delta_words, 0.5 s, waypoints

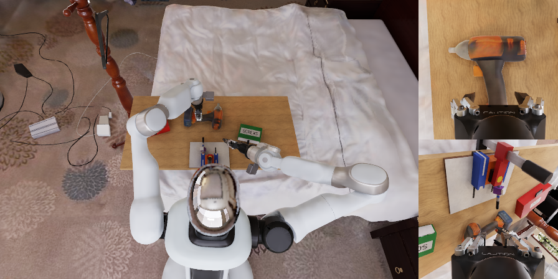R 95 1084 641, -55 53 64, -78 -61 -16, 31. L -38 1165 859, 10 97 20, -3 21 -98, 79. Camera 1376, 1 86 51, 100 -1 0

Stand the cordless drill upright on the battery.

R right 0 open 1 L right 9 down 5 away 4 ccw 2 tipright 1 open 2
